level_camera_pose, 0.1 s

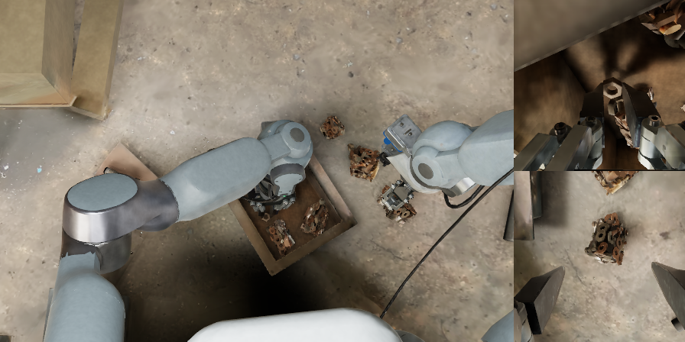R 275 1282 244, 0 100 0, 77 -1 64, 75. L 19 1422 220, -9 97 -23, 99 11 11, 16. Camera 1450, 0 98 21, 100 0 0
R569821311500600500577499564075 L505856305491597477599511511016

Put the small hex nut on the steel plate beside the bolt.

L506847308492597478599511511000
